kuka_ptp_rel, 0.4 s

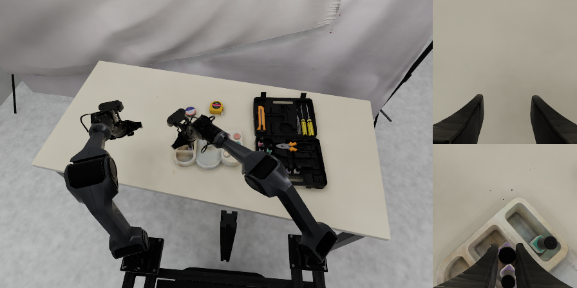R joints 51 141 -124 0 48 0, 425 158 91, 37 37 -85, 71 -70 1, 14. L joints 19 105 -72 -1 40 1, 415 386 136, 36 9 -93, 24 -97 0, 39. Camera -132 15 962, 51 1 -86, 0 -100 -2

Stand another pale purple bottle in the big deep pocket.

R: PTP_REL {A1 0.06, A2 0.80, A3 0.33, A4 -0.01, A5 -0.69, A6 0.07}
R: GRIP(0.0)
L: GRIP(39.9)
